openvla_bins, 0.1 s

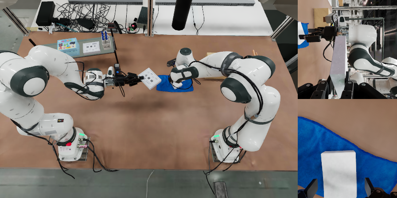R 224 -148 1280, 1 39 92, 90 -41 16, 88. L -45 -129 1034, 100 -6 5, 2 -41 -91, 25. Camera 1159, 2 -40 -91

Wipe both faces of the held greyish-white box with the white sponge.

128 129 130 128 128 128 254 128 128 128 128 128 128 0
